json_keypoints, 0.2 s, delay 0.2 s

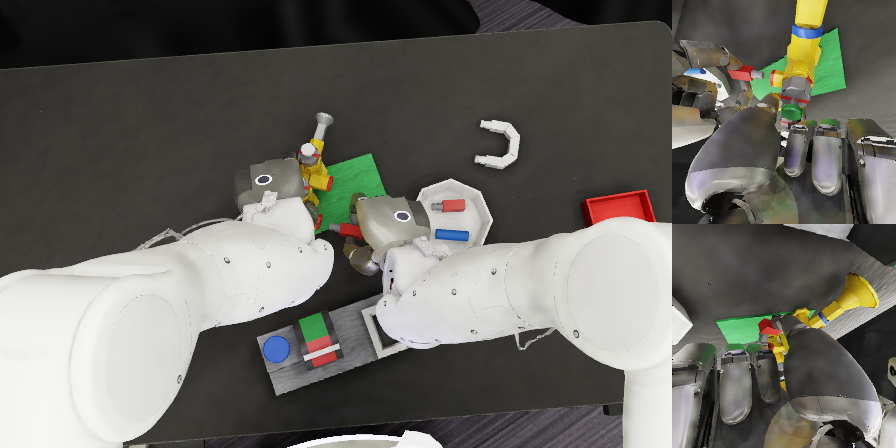R 458 -38 46, 12 32 -94, -93 36 0, 12, tips -45 -88 195, -44 -108 194, -28 -76 99, -8 -78 92, 10 -84 81. L 515 32 70, 9 -14 -99, 90 43 2, 29, tips -44 81 199, -43 121 200, -19 77 101, 2 79 94, 19 86 84. Camera 241 7 956, 25 -2 -97, -10 -100 0
{"right": {"points": [443.6, -75.9, 159.0, 472.7, -43.7, 46.0, 442.7, -32.1, 46.1], "thumb": [-45.3, -88.3, 194.5], "index": [-43.8, -107.6, 194.4], "middle": [-27.8, -76.2, 99.2], "ring": [-7.8, -78.0, 92.4], "little": [10.2, -84.1, 81.3]}, "left": {"points": [504.5, 48.8, 188.2, 537.5, 42.7, 70.4, 493.3, 21.5, 69.3], "thumb": [-43.8, 80.9, 198.8], "index": [-43.2, 121.2, 200.1], "middle": [-18.6, 77.5, 101.1], "ring": [1.5, 79.4, 94.4], "little": [19.5, 85.8, 83.7]}}

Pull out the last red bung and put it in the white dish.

{"right": {"points": [443.7, -76.2, 204.3, 467.3, -41.8, 91.4, 448.6, -34.6, 91.4]}, "left": {"points": [504.7, 48.8, 188.3, 524.5, 36.3, 70.2, 506.5, 27.7, 69.7], "thumb": [-44.0, 80.6, 198.9], "index": [-43.0, 120.9, 200.0]}}
